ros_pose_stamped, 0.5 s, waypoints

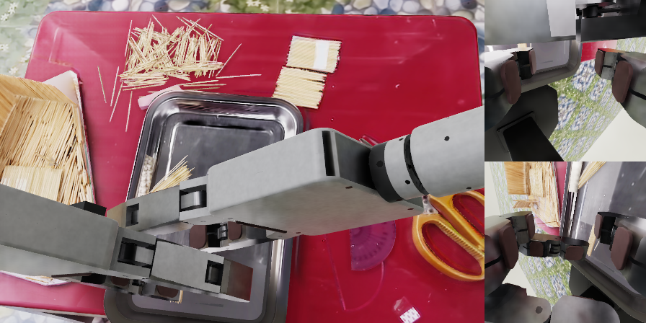R 491 6 59, -7 77 -64, 5 -64 -77, 101. L 437 -47 59, -5 -64 -77, -4 -76 64, 102. Camera 375 -136 611, 35 9 -93, 7 -99 -7
right_pose: {position: {x: 0.4911, y: 0.0062, z: 0.0590}, orientation: {x: -0.904, y: -0.036, z: 0.022, w: 0.425}}
right_gripper: {position: 0.1010}
left_pose: {position: {x: 0.4371, y: -0.0474, z: 0.0591}, orientation: {x: 0.939, y: -0.030, z: -0.015, w: 0.342}}
left_gripper: {position: 0.1020}

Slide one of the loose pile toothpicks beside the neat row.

right_pose: {position: {x: 0.4909, y: 0.0060, z: 0.0590}, orientation: {x: -0.904, y: -0.037, z: 0.022, w: 0.425}}
left_pose: {position: {x: 0.4240, y: -0.0466, z: 0.0539}, orientation: {x: 0.940, y: -0.032, z: -0.017, w: 0.340}}
